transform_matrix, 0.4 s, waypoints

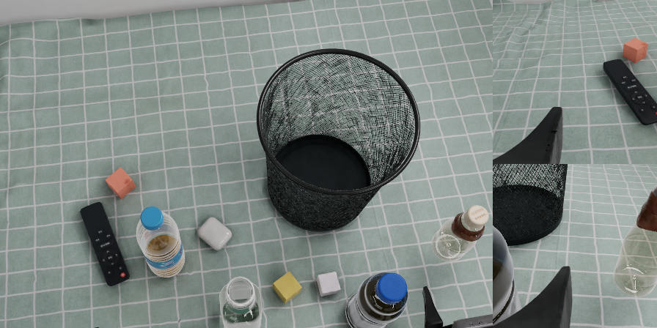R 177 -292 133, 93 -1 -36, 3 -100 9, 100. L 177 298 142, 95 2 -32, -1 -100 -9, 100. Camera 16 52 1055, 40 -5 -91, -13 -99 0
right matrix: 0.358 0.028 0.933 0.177 0.093 -0.996 -0.006 -0.292 0.929 0.089 -0.359 0.133; gripper: 0.100
left matrix: 0.318 -0.007 0.948 0.177 -0.088 -0.996 0.022 0.298 0.944 -0.090 -0.317 0.142; gripper: 0.100

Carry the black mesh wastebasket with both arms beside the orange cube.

right matrix: 0.346 -0.044 0.937 0.205 -0.046 -0.999 -0.030 -0.294 0.937 -0.033 -0.347 0.226
left matrix: 0.422 -0.114 0.899 0.239 0.002 -0.992 -0.126 0.257 0.907 0.055 -0.419 0.285
